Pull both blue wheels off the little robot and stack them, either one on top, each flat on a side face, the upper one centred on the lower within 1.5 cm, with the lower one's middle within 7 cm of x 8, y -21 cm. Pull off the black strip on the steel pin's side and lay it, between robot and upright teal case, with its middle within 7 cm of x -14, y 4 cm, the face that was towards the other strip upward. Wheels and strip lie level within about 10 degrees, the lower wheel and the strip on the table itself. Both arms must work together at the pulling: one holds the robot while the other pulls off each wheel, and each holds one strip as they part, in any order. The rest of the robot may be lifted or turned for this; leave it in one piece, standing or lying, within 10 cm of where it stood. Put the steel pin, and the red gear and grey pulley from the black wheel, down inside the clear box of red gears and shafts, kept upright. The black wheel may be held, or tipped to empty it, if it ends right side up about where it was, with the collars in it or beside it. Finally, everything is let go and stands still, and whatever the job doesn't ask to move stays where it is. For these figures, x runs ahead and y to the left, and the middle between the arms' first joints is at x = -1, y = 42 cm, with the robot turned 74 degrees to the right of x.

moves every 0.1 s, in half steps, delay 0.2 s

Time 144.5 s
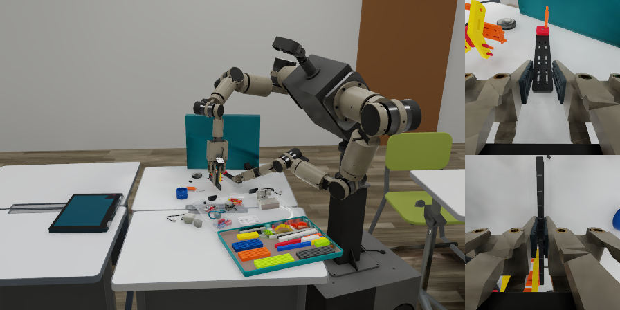C520 R482700704496600491408493462006e500596768 L505702724448548570580499560023e600672634

R502522511501506496495 L499510502
R500518506 L499512502
R499516502 L500514500
R500508500502500501517 L500508500497500501517
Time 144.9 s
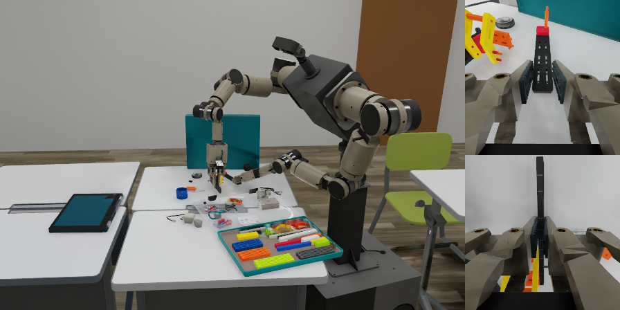C520 R482704706497600493406495466006e500598768 L504704725448548570580501559023e600672634

R500502500502500501517 L500502500497500501517e505500510
R500500500500500500514 L500500500500500500515
hold
hold
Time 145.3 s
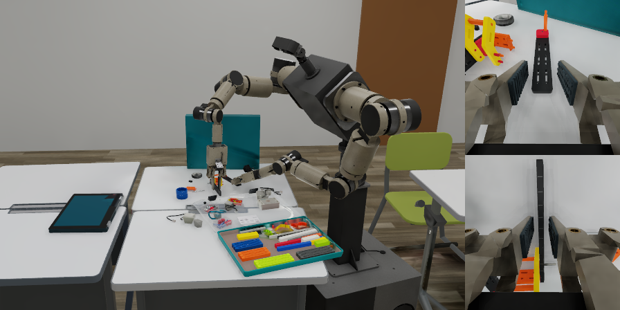C520 R482706706497600494406495466020e500599767 L504706725448549570580502559037e601672635

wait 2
R497474501 L512476490500502500500
R496448500 L525450479500504500500
R494454498 L523464483502504501500
R492470499 L518484492502504501500
